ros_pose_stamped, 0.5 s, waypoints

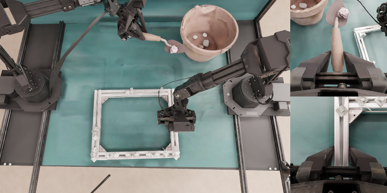R -166 -138 22, -52 -2 -85, -4 100 0, 30. L 169 0 220, -24 -66 -72, -97 20 14, 27. Camera -302 -6 895, 31 -1 -95, 2 -100 1
right_pose: {position: {x: -0.1658, y: -0.1381, z: 0.0224}, orientation: {x: 0.020, y: -0.962, z: 0.005, w: 0.272}}
right_gripper: {position: 0.0300}
left_pose: {position: {x: 0.1688, y: -0.0002, z: 0.2198}, orientation: {x: 0.607, y: -0.700, z: 0.183, w: 0.329}}
left_gripper: {position: 0.0267}

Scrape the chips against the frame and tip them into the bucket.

right_pose: {position: {x: -0.1661, y: -0.1380, z: 0.0224}, orientation: {x: 0.021, y: -0.962, z: 0.005, w: 0.272}}
right_gripper: {position: 0.0000}
left_pose: {position: {x: 0.2582, y: -0.0773, z: 0.2546}, orientation: {x: 0.588, y: -0.735, z: 0.256, w: 0.219}}
left_gripper: {position: 0.0162}
